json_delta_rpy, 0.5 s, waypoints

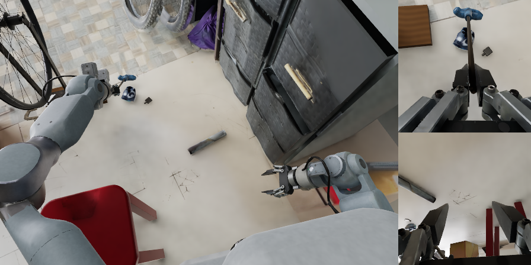R 256 -183 242, 16 52 -84, -96 29 -1, 59. L 735 286 241, 49 -11 -87, -6 -99 9, 8. Camera 114 81 1194, 37 -8 -93, -21 -98 0

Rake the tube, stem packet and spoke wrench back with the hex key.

{"right": {"position": {"x": -0.5, "y": 0.8, "z": -0.9}, "rotation": {"roll": -0.1, "pitch": -0.1, "yaw": 0.0}}, "left": {"position": {"x": 8.0, "y": 8.5, "z": 4.0}, "rotation": {"roll": 0.1, "pitch": -0.2, "yaw": 0.0}, "grip": 0.00}}
